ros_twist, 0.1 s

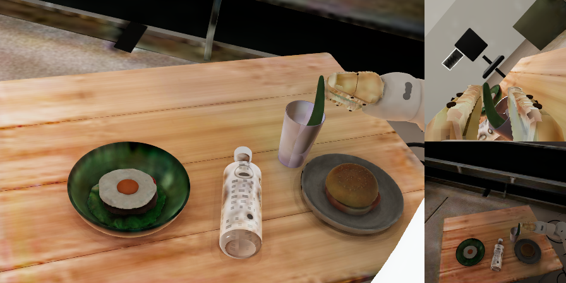R 599 -209 157, 23 97 7, 67 -11 -73, 36. Camera -110 220 704, 71 -24 -67, -20 -97 13

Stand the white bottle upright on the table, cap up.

twist: {linear: {x: -0.005, y: -0.038, z: 0.001}, angular: {x: 0.00, y: 0.00, z: 0.00}}
gripper: {position: 0.037}
